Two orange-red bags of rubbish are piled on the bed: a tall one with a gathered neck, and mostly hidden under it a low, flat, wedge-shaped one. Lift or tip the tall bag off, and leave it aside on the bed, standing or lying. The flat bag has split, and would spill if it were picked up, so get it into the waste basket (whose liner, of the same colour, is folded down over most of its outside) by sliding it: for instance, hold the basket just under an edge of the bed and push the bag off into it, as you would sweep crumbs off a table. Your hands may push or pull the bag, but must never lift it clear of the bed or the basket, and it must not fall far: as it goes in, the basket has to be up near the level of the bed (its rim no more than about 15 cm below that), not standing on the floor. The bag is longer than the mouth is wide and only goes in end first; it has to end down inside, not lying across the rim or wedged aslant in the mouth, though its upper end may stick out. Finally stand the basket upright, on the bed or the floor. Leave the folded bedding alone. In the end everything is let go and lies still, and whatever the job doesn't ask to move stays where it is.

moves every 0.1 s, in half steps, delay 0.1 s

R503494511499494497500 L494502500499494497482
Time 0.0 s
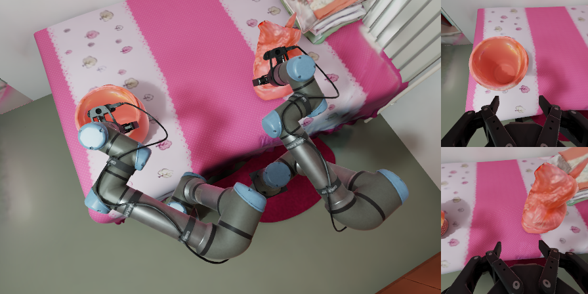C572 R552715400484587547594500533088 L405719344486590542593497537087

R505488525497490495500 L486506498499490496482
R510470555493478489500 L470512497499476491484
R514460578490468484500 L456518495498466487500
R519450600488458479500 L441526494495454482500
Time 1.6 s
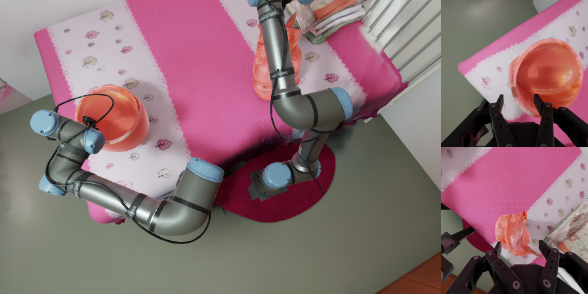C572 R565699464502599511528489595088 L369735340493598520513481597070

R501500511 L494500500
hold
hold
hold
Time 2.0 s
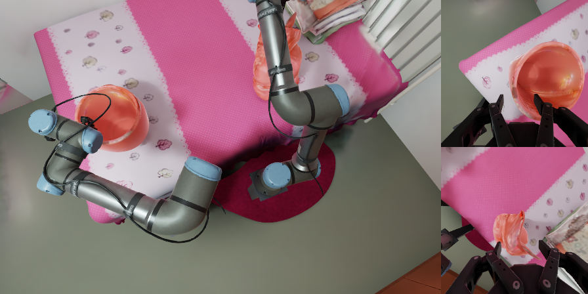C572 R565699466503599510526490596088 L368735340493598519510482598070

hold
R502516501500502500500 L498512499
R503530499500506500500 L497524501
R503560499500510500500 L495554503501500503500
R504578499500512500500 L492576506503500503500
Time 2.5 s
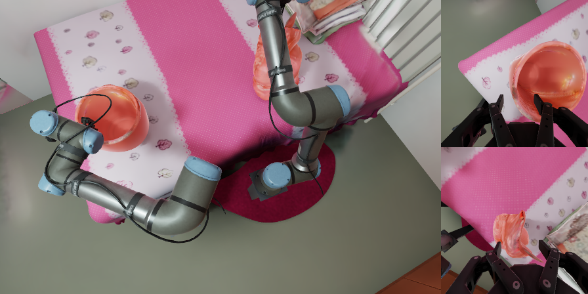C572 R565703466503599510528490596088 L368738340493598519510482598070

R503588499500508500500 L493586508
R503580499 L492582512
R501558498 L494574513
R501544498 L495570515
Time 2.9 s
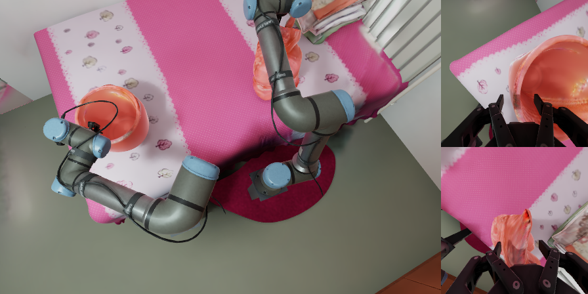C572 R566718466504599509532490594088 L366753342492598520510480598070

R501520498 L496554511
R501508498 L498542508
L499520504
L501510503
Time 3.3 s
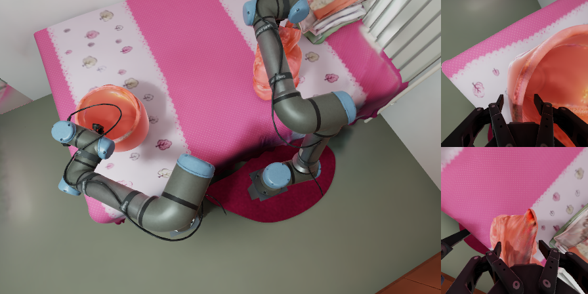C572 R566722466504599509532490594088 L365762344492598520510480598070

hold
hold
hold
R500502500500500500460 L502502501499500502460
R500504500500500500460 L500504500499500502460
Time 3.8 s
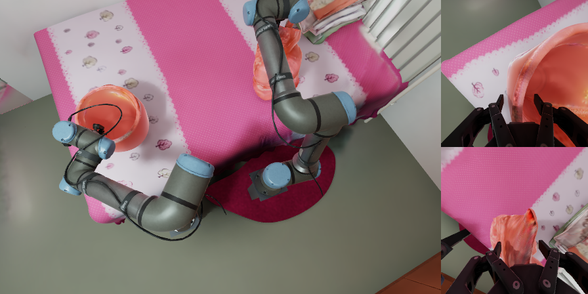C572 R566722466504599510532490594088 L365762344492598520510481598069

R500506500500500500460 L500506500500500500460
R500506500500500500460 L500506500500500500460
R500504500500500500460 L500504500500500500464
R500500500500500500460 L500502500500500500472
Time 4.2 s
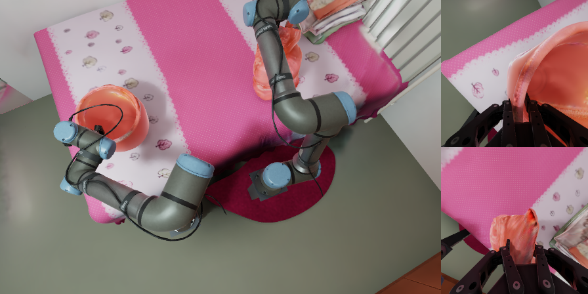C572 R566723466504599510532490594044 L365763344491598520510481598023

R500500500500500500461 L500500500500500500481
R500500500500500500475 L500500500500500500481
R500500500500500500476 L500500500500500500481
R500500500500500500476
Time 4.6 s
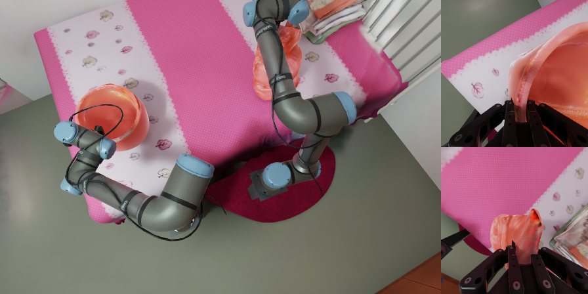C572 R566723466504599510532490594024 L365763344491598520510481598019

R500500500500500500476
hold
R500486500 L500486500
R500472500 L500472500
R496446507500496500490 L510436501
R491436514500492500490 L519410500500498500490
R484454533500482500490 L574418498501490498490
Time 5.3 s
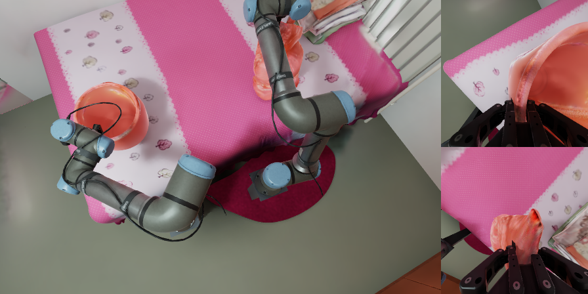C572 R566717466504599510531490595024 L367757344492598520510481598019

R476484543500474500490 L619446493501482498490
R471506552500468500490 L657470492501476498490
R469506551500466500490 L656474490501476498490
R471508552498466499490 L658478490501476496490
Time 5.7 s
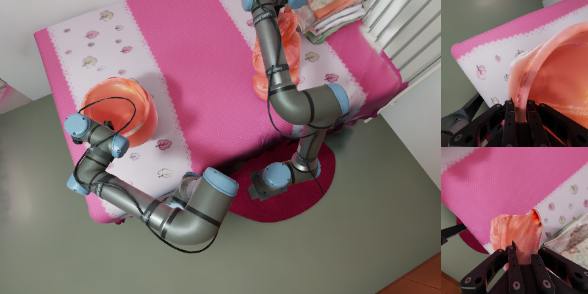C572 R562713474502599511515489598024 L388747343491598519499481598019

R471508552498468499490 L658478490501476496490
R471508552500468500490 L659480486501476496490
R469508551499468502490 L658480484501478498490
R471512552500468500490 L656480477501480498490
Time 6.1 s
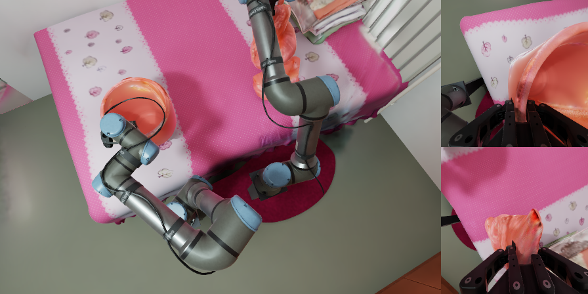C572 R557714483500599511494489599024 L417743341490598518483480597019

R471516552498468499490 L657480473499480497490
R471528552500468500490 L655482466499480497490
R469540553500468500490 L654482464501482498490
R472556550501470498490 L652480457502484501490
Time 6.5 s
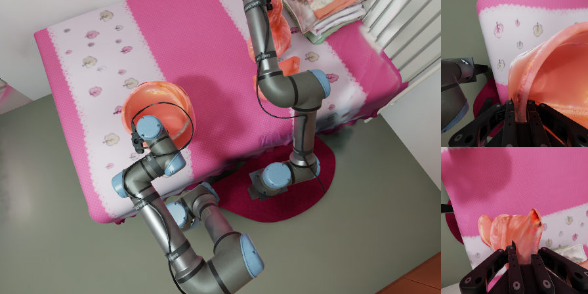C572 R552717493497599510474490596024 L446740335489598516470481594019

R473562548501472498490 L653480453502484501490
R477568541501476498490 L651482446500486500490
R478572537501480498490 L647482445500486500490
R483568528501486498490 L642484433500488500490
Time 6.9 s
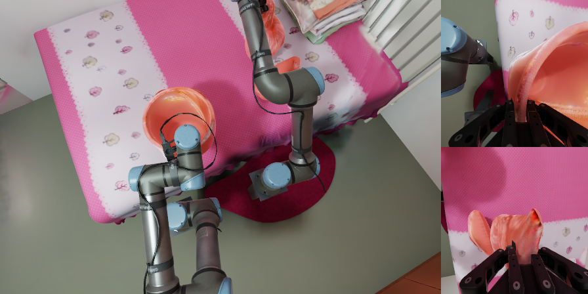C572 R548728501497599510458489590024 L474736326488598515461481590019

R487564523500488500490 L639486424500488500490
R491556514500492500490 L629488408500492500490
R493550508 L621490399500492500490
R497542503 L607492384500494500490
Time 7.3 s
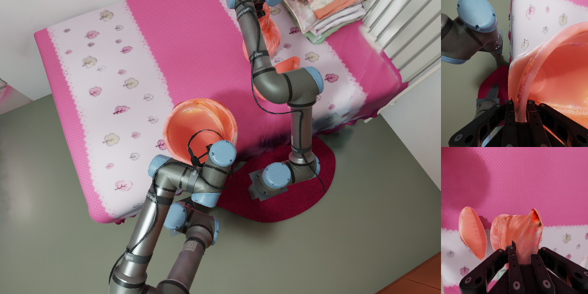C572 R546741505496599510452489587024 L502734309487598514455481587019

R497532501 L597494375500494500490
R498530499 L582496364
R498530499 L573498359
R498526499 L561500356
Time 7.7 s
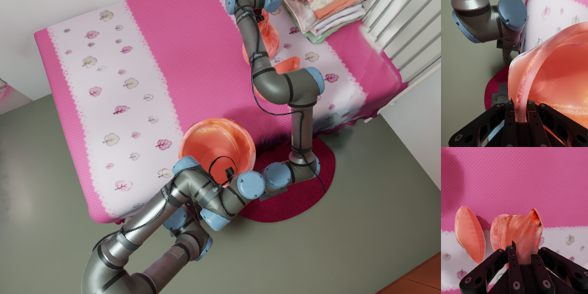C572 R546746505496599510452489587024 L517733288486598514453481586019

R498522499 L554500351
R498510499 L551500350
L551500348
L551502348
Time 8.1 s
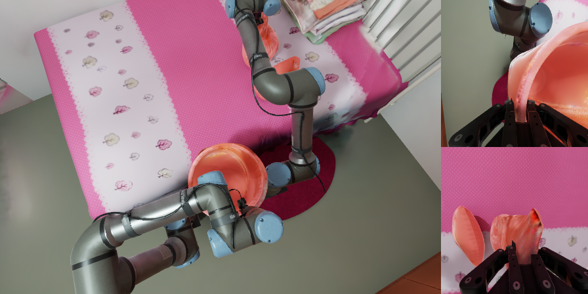C572 R546750505496599510452489587024 L527734260486598514453481586019

L551502348
L551506350
L551510350
L546548366
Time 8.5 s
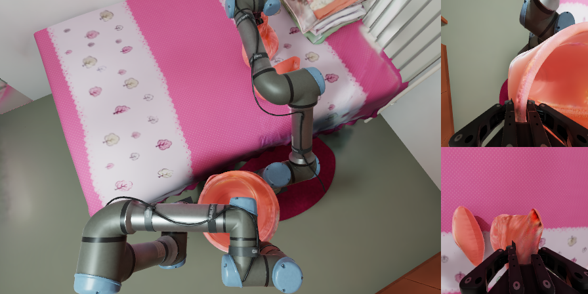C572 R546750505496599510452489587024 L537735233486598514453481586019

L541580381
L525624426
L514642456
L502640486
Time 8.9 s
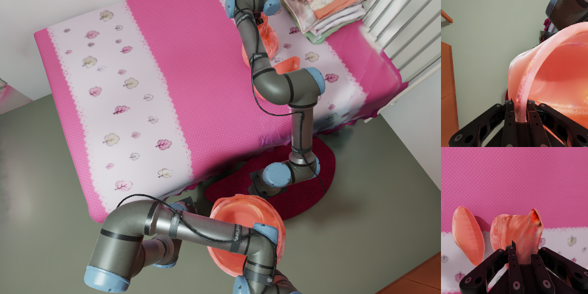C572 R546749505496599510452489587024 L544751213486598514453481586019

L501622490
L501582496
L501556496
L501522498
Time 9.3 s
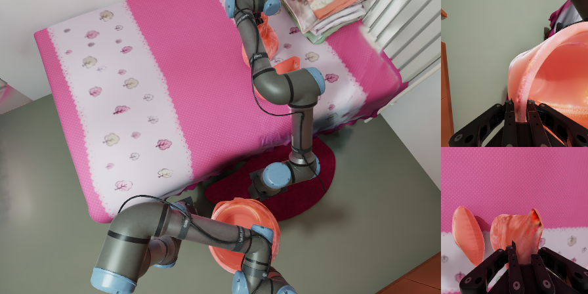C572 R546749505496599510452489587024 L544771212486598514453481586019

L498510499
hold
hold
R500500500500500500540 L500514500
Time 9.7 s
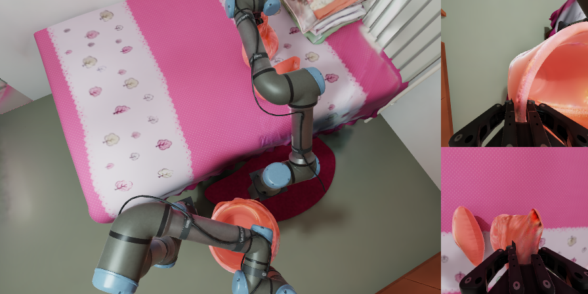C572 R546749505496599510452489587024 L544773212486598514453481586019

R500500500500500500540 L501528498
R500500500500500500540 L501558498498498499490
R500502500500500500540 L501576496
R500502500500500500540 L501588498
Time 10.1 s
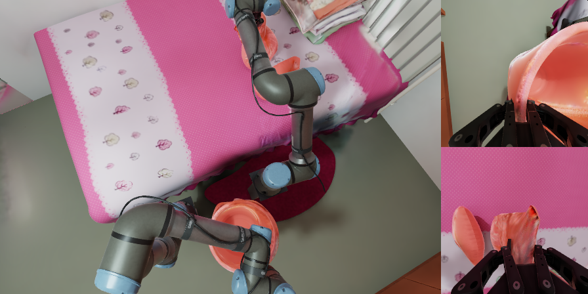C572 R546749505496599510452489587049 L544780211486598513452482586019

R500502500500500500533 L503586499498500499490
R500490500500500500522 L501588498
R500476500500500500510 L501588496496500499490
R500440500 L501588496
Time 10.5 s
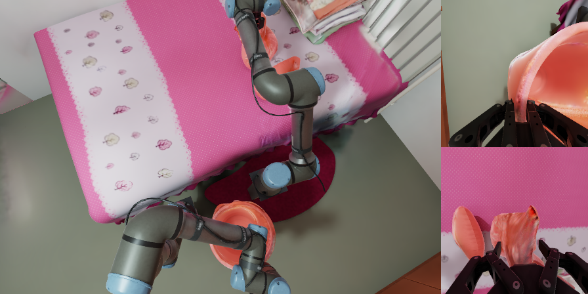C572 R546748505496599511452489587088 L544796211487598512452483586019

R502418501 L501588498496500499490
R541424490495498503500 L501588498
R582448479492494506500 L501588498496502499490
R623484467489494507500 L500588500
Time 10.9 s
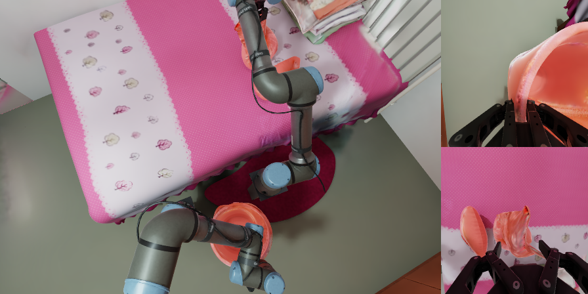C572 R549734504495599509451489586088 L545812210488599510452485586019

R633502464491492508500 L499588502496500499490
R640522462489492509500 L496586511494500498490
R637528465489492509500 L494584519492500498490
R630550471489492509500 L486576538492500498490
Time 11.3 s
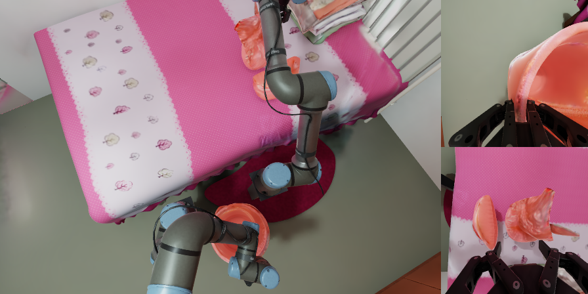C572 R574734497490599503447492584088 L544828211489599507452488587019

R625570476489492509500 L481570547490500497490
R612590484489490507500 L474550563489500496490
R602606490489490507500 L472536571489500495490
R587622497490490505500 L471514579489500495490
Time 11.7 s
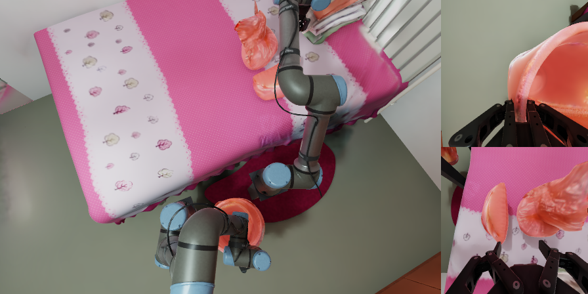C572 R596747493485599495443495582088 L541840220491600501452495587019

R582626500490492505500 L471504579489500495490
R577628503490492505500 L471492581487500496490
R579628501490492505500 L469490578489500496490
R579630501489490507500 L471484579489500495490
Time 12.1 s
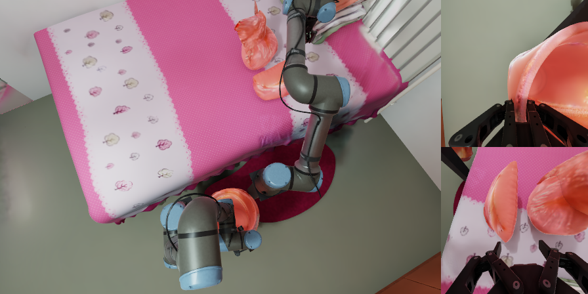C572 R611769493482598489438498579088 L535840235494600493452503588019

R577630501490490505500 L471484579489500495490
R571628501489490507500 L471484581489500495490
R564624497489492507500 L471486581489500496490
R530608484485496514500 L469486578489500495490
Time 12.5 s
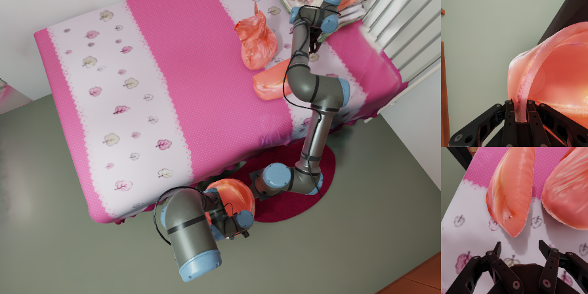C572 R624792493479596481433500575088 L529838249497599486452511587019

R500592473484498518500 L471484579489500495490
R483564474485500516500 L477488562491500495490
R488548479490500512500 L483490547492500498490
R495526490494500506500 L491496522
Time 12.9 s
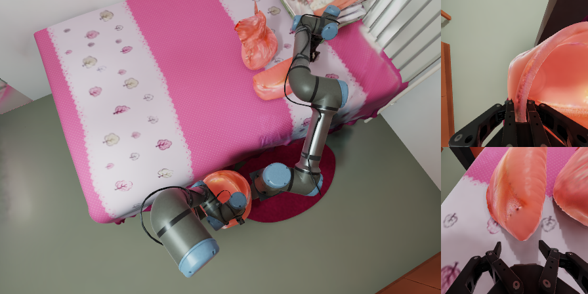C572 R625806490470592473432500574088 L524835262500598480452518586019

R497514495 L497498510
R503506499
R501504498
R501504498
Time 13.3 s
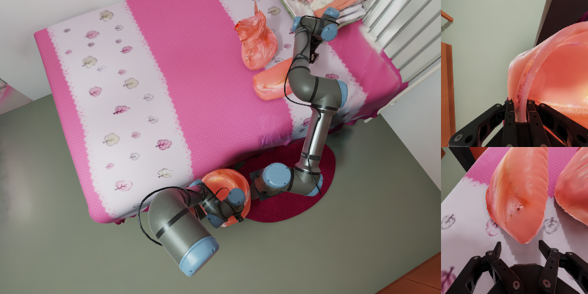C572 R624808489469590471432500574088 L524835264500598478452519586019

R501504498
R501504498
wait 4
R493502489
R486504479
R473502465500502500500
R465500458
R459498443500506500500
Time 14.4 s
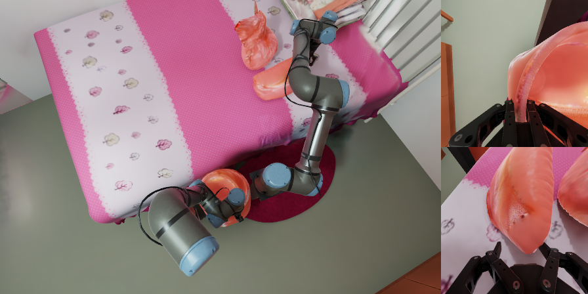C572 R621810484468590471433500574088 L524835264500598478452519586019

R457498436500510500500
R460496425499520502500
R464496420499526502500
R463496415499530504500
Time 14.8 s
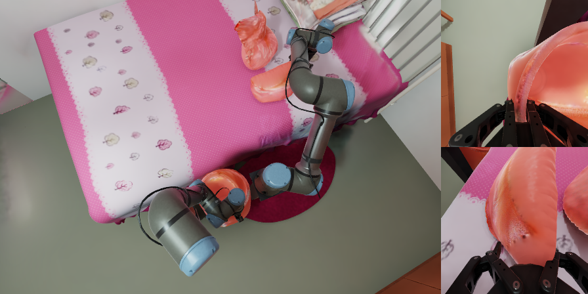C572 R614810471465590473439500579088 L524835264500598478452519586019

R461498417497530501500
R456498419497530503500
R453498421499530502500
R446498425499530504500
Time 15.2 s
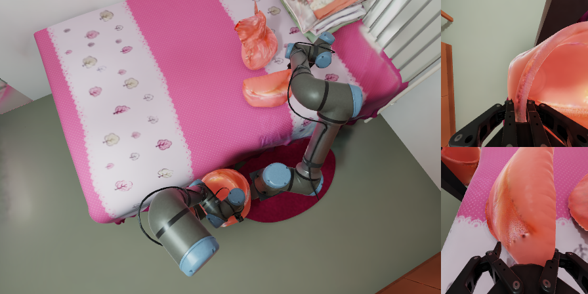C572 R606810454458589480458500591088 L524835264500598478452519586019

R443498426499532502500
R433498439499524504500
R424498447501516504500
R415500463499506504500
